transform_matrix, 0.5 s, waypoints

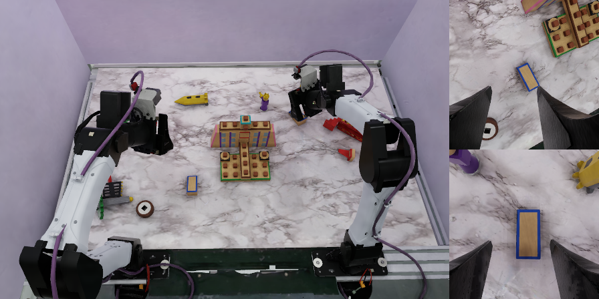R 492 -216 67, 59 36 -72, 51 -86 -1, 64. L 279 211 209, 57 -44 -70, -37 -89 26, 49. Camera -166 52 944, 50 -1 -87, -1 -100 0
right matrix: 0.627 0.508 0.590 0.492 0.363 -0.861 0.355 -0.216 0.689 -0.008 -0.725 0.067; gripper: 0.064
left matrix: 0.736 -0.370 0.567 0.279 -0.111 -0.892 -0.438 0.211 0.668 0.259 -0.698 0.209; gripper: 0.049

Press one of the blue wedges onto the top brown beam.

right matrix: 0.632 0.487 0.603 0.498 0.348 -0.873 0.341 -0.220 0.692 -0.006 -0.722 0.061; gripper: 0.065
left matrix: 0.735 -0.371 0.567 0.280 -0.112 -0.892 -0.438 0.211 0.668 0.259 -0.697 0.209; gripper: 0.050
